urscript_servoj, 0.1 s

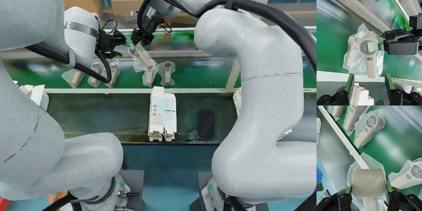R joints 3 53 28 -62 15 108 -24, 662 157 187, -26 54 -80, 60 -56 -57, 52. L joints 16 -4 -9 -139 -75 143 42, 567 202 245, 51 -53 -68, 23 -68 70, 55. Camera -110 5 717, 59 4 -80, 3 -100 -3
servoj([0.0579, 0.9325, 0.4913, -1.0766, 0.2591, 1.8874, -0.4251]) # right
rq_move(100) # right
servoj([0.2710, -0.0730, -0.1642, -2.4273, -1.3119, 2.4899, 0.7337]) # left
rq_move(91) # left

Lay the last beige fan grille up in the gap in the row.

servoj([0.0609, 0.9475, 0.5167, -1.0269, 0.3105, 1.8345, -0.3490]) # right
rq_move(221) # right
servoj([0.2747, -0.1357, -0.1578, -2.4862, -1.3290, 2.4572, 0.7462]) # left
